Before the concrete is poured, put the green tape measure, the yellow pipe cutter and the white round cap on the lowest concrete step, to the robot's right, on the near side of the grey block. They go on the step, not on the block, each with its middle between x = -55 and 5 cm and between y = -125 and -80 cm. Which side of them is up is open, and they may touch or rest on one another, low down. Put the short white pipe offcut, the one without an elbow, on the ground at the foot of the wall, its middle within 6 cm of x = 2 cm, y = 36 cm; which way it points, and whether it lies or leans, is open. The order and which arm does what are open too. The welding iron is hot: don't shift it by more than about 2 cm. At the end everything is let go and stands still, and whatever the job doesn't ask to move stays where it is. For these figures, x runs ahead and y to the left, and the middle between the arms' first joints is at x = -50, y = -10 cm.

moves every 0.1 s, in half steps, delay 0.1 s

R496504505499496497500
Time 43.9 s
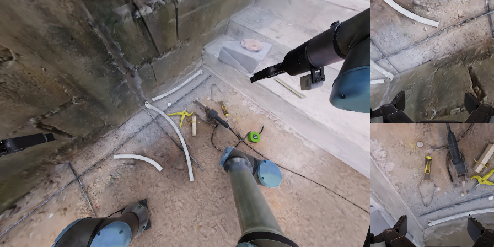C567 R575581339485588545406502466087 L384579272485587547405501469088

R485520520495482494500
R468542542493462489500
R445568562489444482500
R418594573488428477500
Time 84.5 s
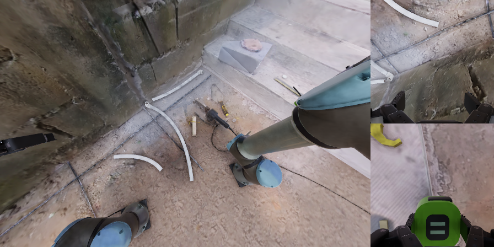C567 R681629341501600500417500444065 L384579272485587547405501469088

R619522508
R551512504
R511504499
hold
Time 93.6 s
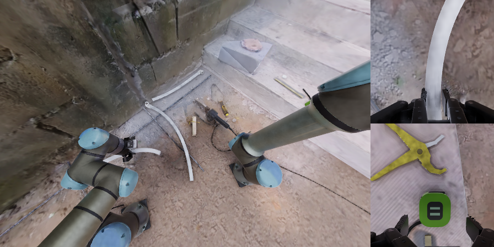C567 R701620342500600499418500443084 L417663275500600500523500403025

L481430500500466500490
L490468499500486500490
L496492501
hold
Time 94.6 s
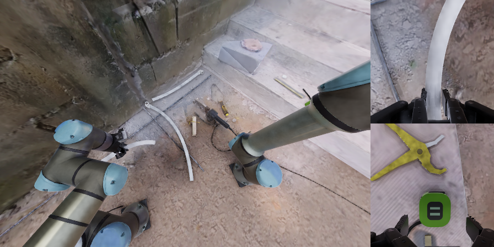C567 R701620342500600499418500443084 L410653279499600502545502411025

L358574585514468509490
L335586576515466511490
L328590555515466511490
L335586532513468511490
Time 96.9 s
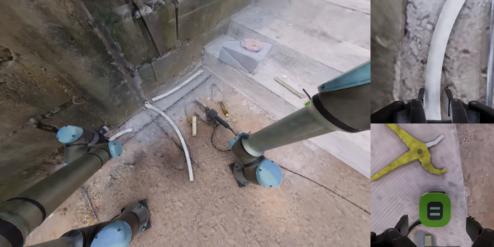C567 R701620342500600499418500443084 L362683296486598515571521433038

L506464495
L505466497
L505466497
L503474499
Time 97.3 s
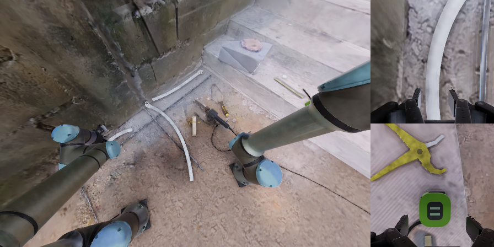C567 R701620342500600499418500443084 L362678296486598515571520433045

L503472497
L503472497
L504464495
L503466497
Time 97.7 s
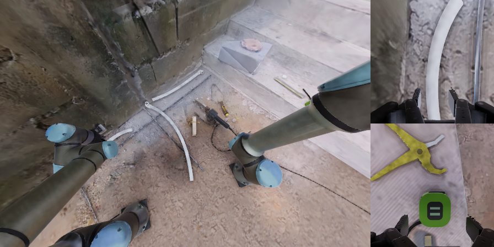C567 R701620342500600499418500443084 L363673295486598515571520433045

L505464497
L505474497
L503484499
L500494500
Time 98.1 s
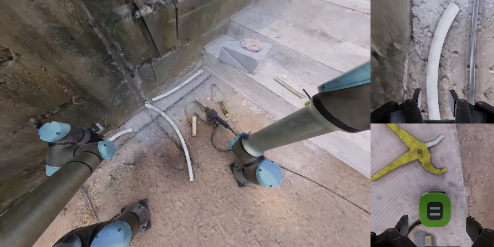C567 R701620342500600499418500443084 L364668294486598515571520433045

hold
hold
hold
hold
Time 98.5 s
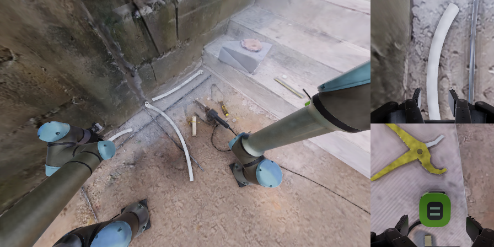C567 R701620342500600499418500443084 L364667294486598515571520433045

hold
hold
hold
hold
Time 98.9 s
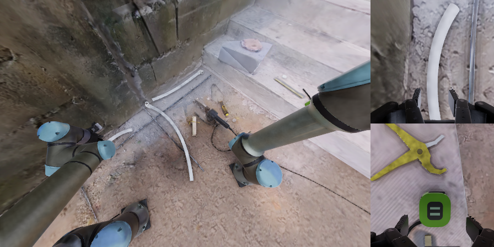C567 R701620342500600499418500443084 L364667294486598515571521433045

hold
hold
hold
hold
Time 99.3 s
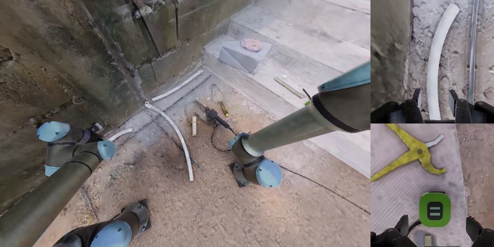C567 R701620342500600499418500443084 L364667294486598515571521433045

done
